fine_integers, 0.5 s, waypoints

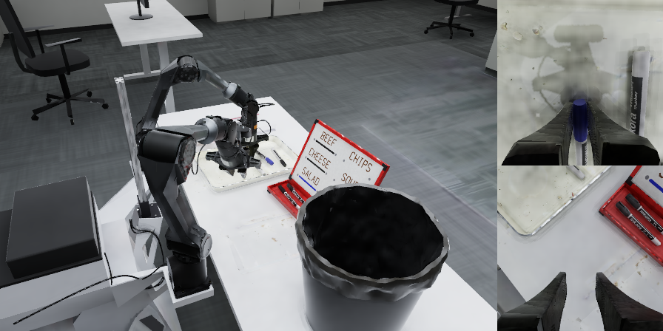R 212 -73 166, 32 32 -89, 75 -66 3, 31. L 362 213 14, -2 1 -100, 100 7 -2, 15. Camera -132 -993 840, 32 77 -55, 92 -38 -1
21151,-7320,16566,-26454,-12075,-6511,3079,36216,21262,1441,-21307,-22801,154,1480

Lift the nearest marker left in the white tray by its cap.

20313,-6130,17064,-26493,-11142,-6721,3218,35642,19265,5023,-22661,-22340,180,0
